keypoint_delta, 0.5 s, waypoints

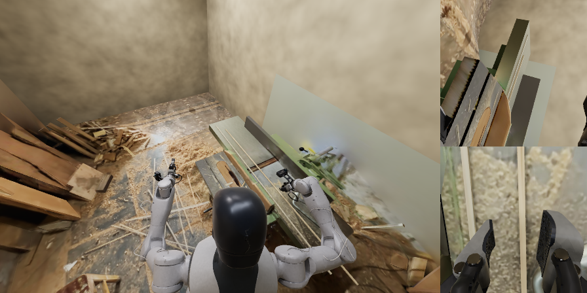R 459 1020 589, -21 88 44, 89 -1 45, 41. L -305 983 732, -1 34 94, -7 -94 34, 121. Camera 1113, 2 72 69, 100 -2 0

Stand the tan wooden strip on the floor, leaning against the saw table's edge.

R516554496515514469506515467 L500500500500500500499500500
